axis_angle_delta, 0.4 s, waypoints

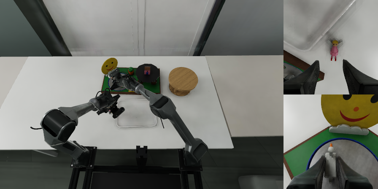R 489 168 53, 52 56 -65, 74 -68 0, 22. L 282 181 70, 31 16 -94, -69 72 -11, 45. Camera -137 -21 907, 52 0 -86, 0 -100 0

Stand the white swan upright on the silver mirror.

right position: 0.0 0.4 -0.8; rotation: -0.47 0.34 0.81 0.6; gripper: 0.9
left position: -0.2 0.2 -0.5; rotation: 0.77 0.50 -0.40 5.2; gripper: 4.4
